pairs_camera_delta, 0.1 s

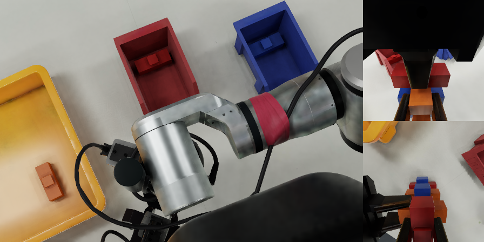R -13 96 865, 0 21 98, 34 -92 19, 26. L -22 131 896, 34 -86 38, 94 34 -7, 26. Camera 1000, 0 -20 -98

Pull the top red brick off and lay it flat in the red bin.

R: position x=+0 y=+0 z=-2 grip=-18 | L: position x=+0 y=+0 z=+0 rotation rx=+0.0 ry=+0.0 rz=+0.0 grip=-17
